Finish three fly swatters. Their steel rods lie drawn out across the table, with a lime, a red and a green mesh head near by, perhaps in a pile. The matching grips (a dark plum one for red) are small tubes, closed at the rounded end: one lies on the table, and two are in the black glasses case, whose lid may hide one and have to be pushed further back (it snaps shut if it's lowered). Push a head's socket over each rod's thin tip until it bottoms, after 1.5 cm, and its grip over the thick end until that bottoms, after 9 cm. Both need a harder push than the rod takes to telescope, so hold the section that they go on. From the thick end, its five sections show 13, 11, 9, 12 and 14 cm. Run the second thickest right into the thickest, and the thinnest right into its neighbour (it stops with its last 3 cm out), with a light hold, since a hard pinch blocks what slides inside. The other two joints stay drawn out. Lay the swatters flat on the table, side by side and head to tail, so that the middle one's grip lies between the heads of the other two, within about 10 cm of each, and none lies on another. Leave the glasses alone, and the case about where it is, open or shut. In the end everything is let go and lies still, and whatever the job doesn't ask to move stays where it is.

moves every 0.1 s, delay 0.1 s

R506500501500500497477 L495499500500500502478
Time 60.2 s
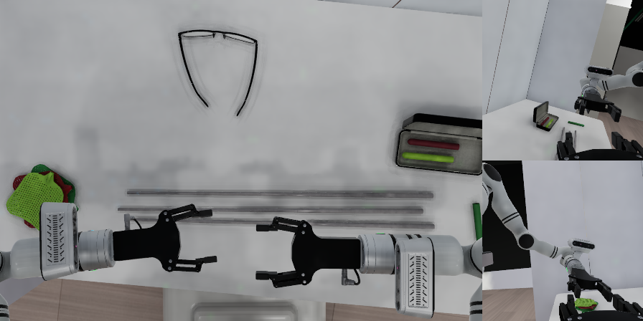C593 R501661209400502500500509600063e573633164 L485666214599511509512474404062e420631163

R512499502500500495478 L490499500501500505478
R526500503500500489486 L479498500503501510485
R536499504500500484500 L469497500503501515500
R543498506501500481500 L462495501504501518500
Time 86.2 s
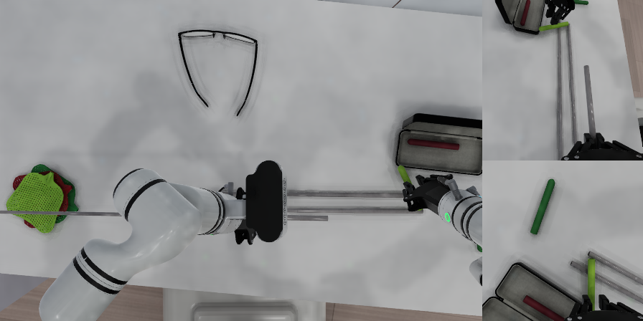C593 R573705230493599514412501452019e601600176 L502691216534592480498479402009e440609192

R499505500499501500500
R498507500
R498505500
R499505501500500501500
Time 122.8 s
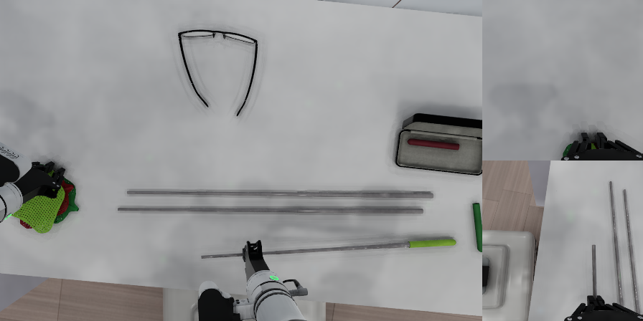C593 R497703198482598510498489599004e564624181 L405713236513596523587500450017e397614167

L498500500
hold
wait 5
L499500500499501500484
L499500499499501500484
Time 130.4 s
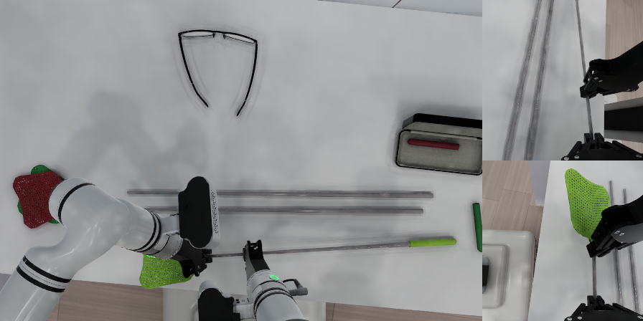C593 R497703198482598510498489599004e564618186 L479698197533585460509455411009e425615186

L503500500
L502500500
L502500500
L502500500
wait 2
L502500500
L503500500
L505500500
L507500500
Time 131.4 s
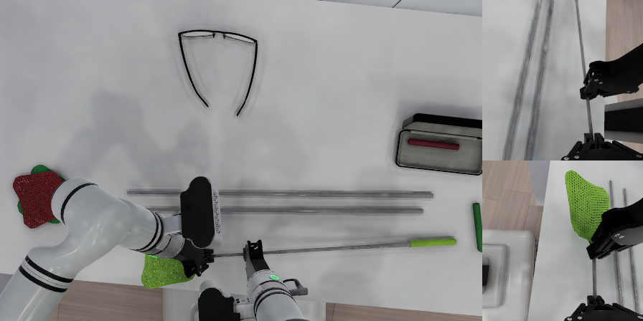C593 R497703198482598510498489599004e564618186 L480699197534585460509455411009e426615186

L509500500
L510500500
R498499500 L508500500
R497499500 L509500500
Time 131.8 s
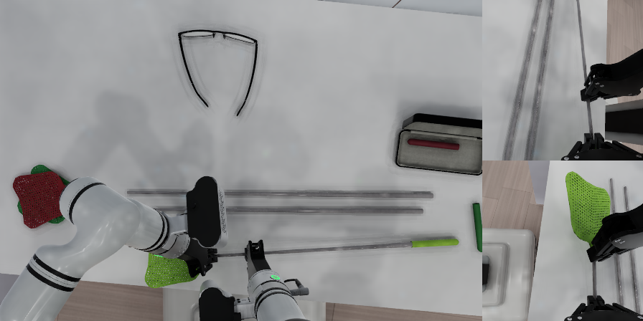C593 R498703198483598510498490599004e564618186 L482699197533586460509455411008e428615187

R496499500 L510500500
R496498500 L509499500
R495498500 L508499500
R495498500 L507499500
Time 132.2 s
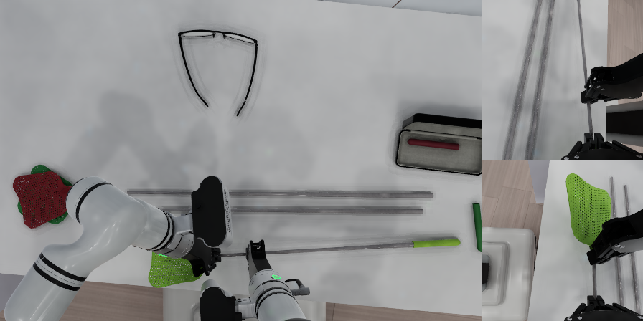C593 R499704198484598510498490599004e564618186 L483699197533586460509455411008e429615187

R494498500 L507498500
R494498500 L506498500
R494498500 L506498500
R494498500 L506498500
R494498500 L506498500
R494498500 L506498500
R494498500 L506498500
R494498500500500502525 L503498500
R494498500500500502525 L500498500
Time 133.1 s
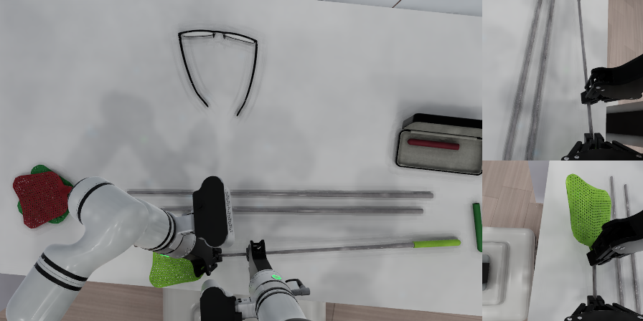C593 R498703198483598510498490599007e564618186 L484699197533586460509455411008e429615187

R497499500500500501518 L499498500
R505501500 L495500501
R509502500 L495500501
R513502500 L495500501
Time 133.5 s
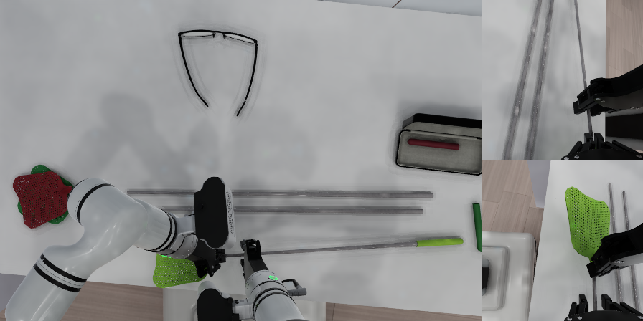C593 R496703198481598510498490599028e565618186 L485699197535585460509455411008e429615187

R525504500 L495500501
R534505501 L495500501
R545507501499500500500 L497500500
R549507501497500502500 L498501500
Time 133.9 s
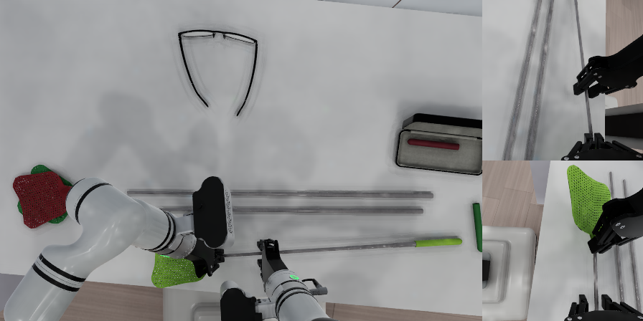C593 R506704198480598509497490599028e574617184 L485699197534585460509455411008e428616186

R554507500494501503500 L498501500508501501492
R555506500493501504500 L499500500515502501492
R552506501493502504500e538487474 L499500499518503499492
R549506500493502504500e529490476 L498501500518502499492
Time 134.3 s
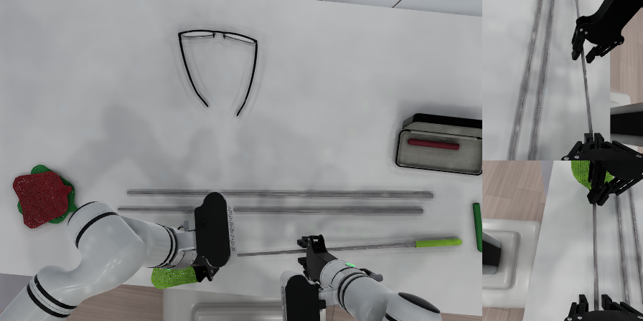C593 R525706199475597501495497600028e591611177 L484699197533590472508468406008e422618182

R535505499495502503500 L498501499518502500493
R524503500496503502500 L499501500518503500493
R509501500 L499500500518503500493
R505501500 L500500499518502499493
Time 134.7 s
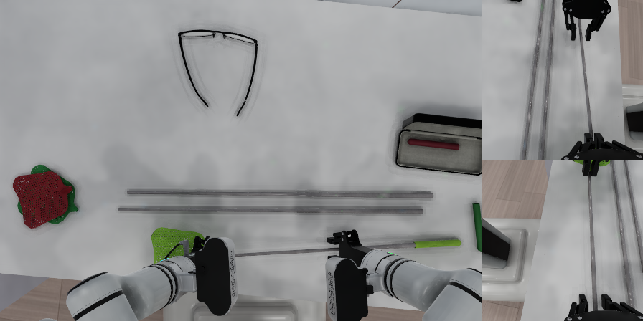C593 R537708199471596495496504600028e599609172 L484699197531595495504494400008e414621174

L500500499510501499493
hold
hold
hold
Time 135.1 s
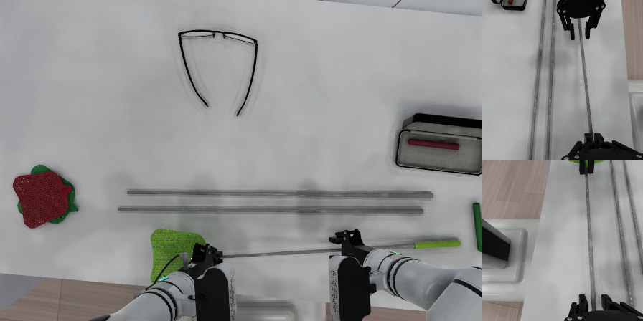C593 R538708199471596495497504600028e599609171 L484699197531595506503506400008e411623169

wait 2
R501500500500500500494
R501500499500500500494
R501500500500500500488
R500500500500500500488
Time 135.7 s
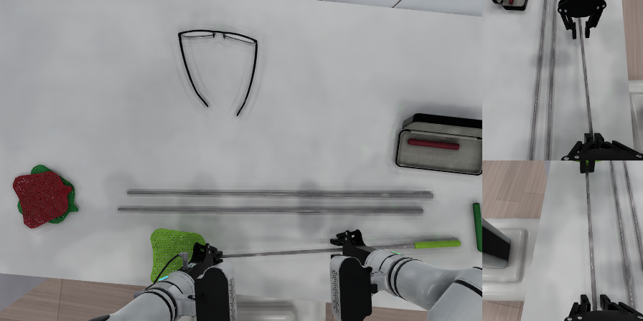C593 R538708199471596495497505600021e599609171 L484699197531595506503506400008e411623169

R500500500500500500489
R500500500501500500492
R500500500501500500494
R501500500500500500495
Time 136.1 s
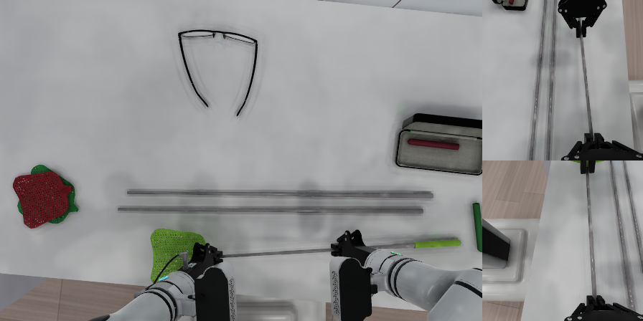C593 R538708199471596495497504600006e600609171 L484699197531595506503506400008e411623169

R500500500500500500495
hold
R500500500500500499504
R500499500500500500507
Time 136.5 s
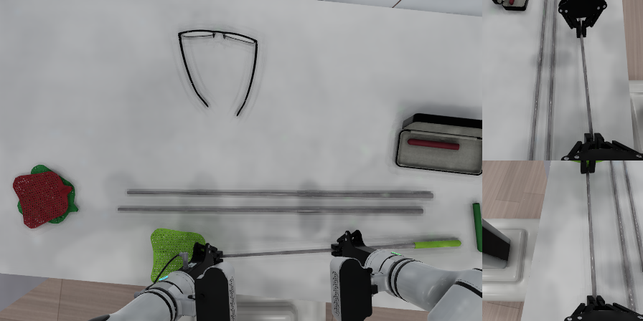C593 R538708199471596495497504600005e600609171 L484699197531595507503506400008e411623169

hold
R495498500
R491497500
R484496501
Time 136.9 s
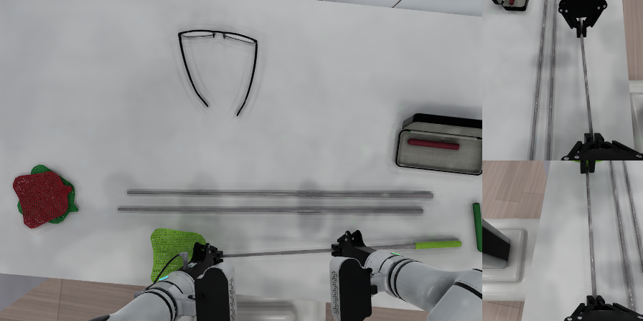C593 R538708199472596495497504600006e599609171 L484699197531595507503506400008e411623169

R477496500
R473496500
R472496500
R472497500
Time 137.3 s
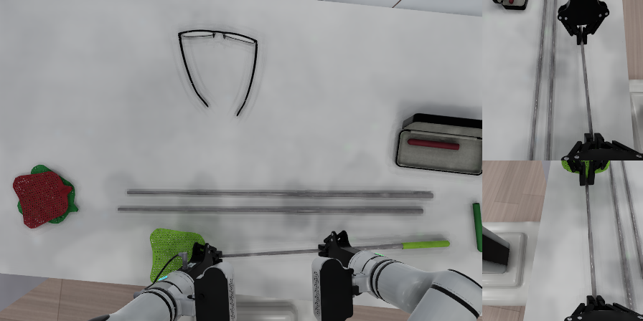C593 R531707199472596495498504600006e596610174 L484699197531595506503506400008e411623169

R472497500
R473497500
R474497500
R482497500
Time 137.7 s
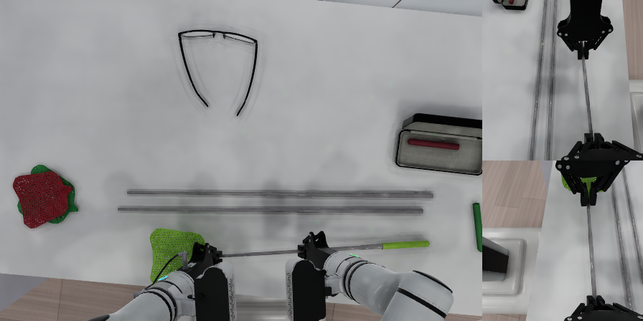C593 R521706199472596495497504600006e590612178 L484699197531595507503506400008e411623169

R485498499
R485498499
R483498500
R489498500
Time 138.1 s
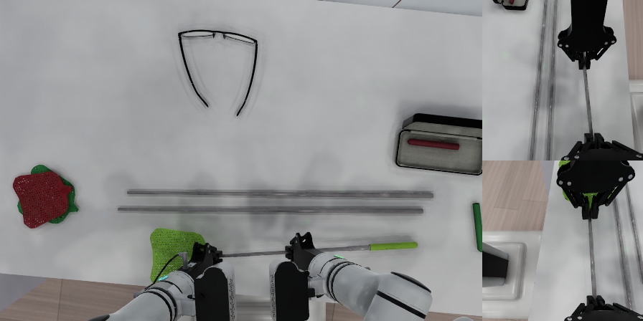C593 R516705198472596495497504600006e586613180 L484699197531595507503506400008e411623169

R491499500
R491499500
R489498500
R492498500
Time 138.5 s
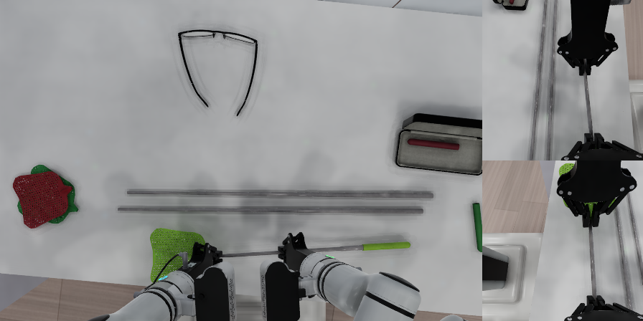C593 R513705198472596495497504600006e584614182 L484699197531595507503506400008e411623169

R492499500e494505500
R492499500e493506500
R492499500
R494499500
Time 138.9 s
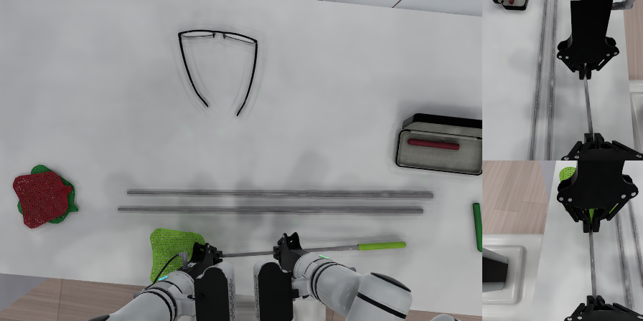C593 R511705198472596495497504600006e582615182 L484699197531595506503506400008e411623169

R495498500
R495498500
R495498500
R495498500
R495498500
R496498500
R496498500
R496498500
R496498500500500501490 L501500500500500500533
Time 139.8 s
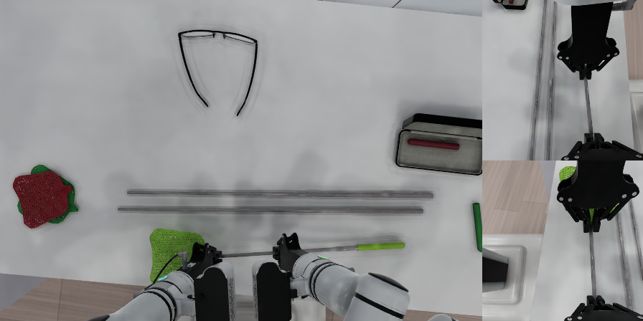C593 R511705198472596495497504600006e582615182 L484699197531595506503506400008e411623169

R496498500 L501500500500500500533
R498499500 L500500500500500500526
R502501499 L498501500500500501508
R502501499 L499501500
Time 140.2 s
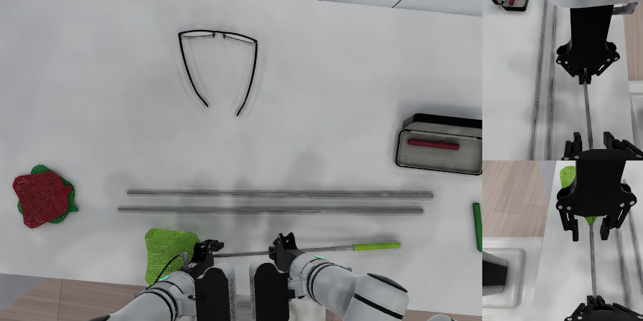C593 R509704198471595495497504600005e581615182 L484699197532595506503506400039e411623169

R502501499 L499500500
hold
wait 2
L499497501
L500493501
